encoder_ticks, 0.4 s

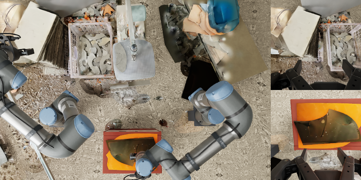R joints 39 -97 -93 -81 90 -52, -232 -51 548, 0 -1 -100, -1 100 -1, 71. L joints -44 -53 -111 -85 70 39, 371 613 709, 48 1 -88, 4 -100 1, 88. Camera -10 3 1736, 14 -2 -99, -1 -100 2
2493,947,991,1126,3076,1452,71,1547,1448,784,1086,2846,2494,88

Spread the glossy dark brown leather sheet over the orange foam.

2499,964,971,1134,3072,1466,70,1547,1448,784,1086,2846,2494,88
